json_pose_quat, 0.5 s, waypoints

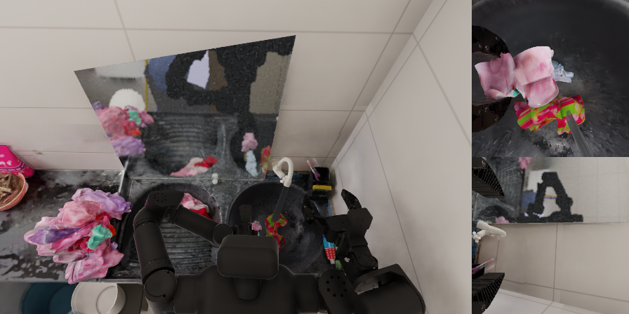R 268 -232 481, 95 12 -28, 13 -99 1, 105. L 267 -62 -45, 17 -22 -96, -3 -97 22, 50. Camera -102 47 1264, 53 -2 -85, -1 -100 2
{"right": {"position": [0.268, -0.232, 0.481], "rotation": [0.035, -0.799, -0.055, -0.598], "gripper": 0.105}, "left": {"position": [0.267, -0.062, -0.045], "rotation": [0.113, 0.990, -0.003, 0.087], "gripper": 0.050}}

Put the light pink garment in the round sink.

{"left": {"position": [0.266, -0.075, -0.096], "rotation": [0.117, 0.989, -0.003, 0.089], "gripper": 0.009}}
